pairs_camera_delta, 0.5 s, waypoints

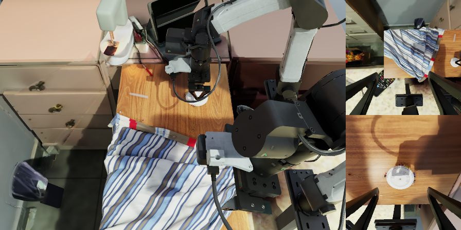R 80 -98 958, 0 56 83, 0 -83 56, 98. L 93 113 514, -47 49 73, -1 -84 55, 98. Camera 797, 0 -56 -83

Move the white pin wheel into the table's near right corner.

R: position x=-3 y=+19 z=+21 rotation rx=+0.1 ry=-0.2 rz=+0.0 grip=+1 | L: position x=+0 y=+0 z=+0
